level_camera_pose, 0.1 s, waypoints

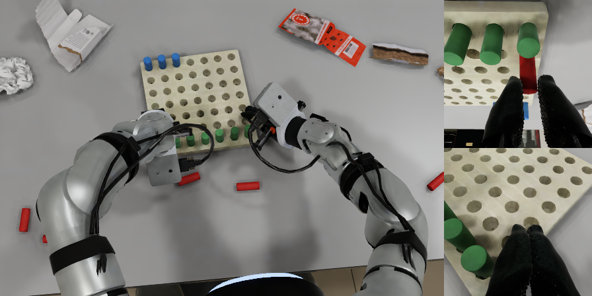R 47 940 402, -70 50 51, 59 -1 81, 0. L -109 912 365, -7 91 41, -98 0 -18, 12. Camera 963, 0 94 34, 100 0 0
R512735350430550551559499581000 L473728341493591541402500482012

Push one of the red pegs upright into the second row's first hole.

R512736349431553549559501581000 L472730341492590543402499482000
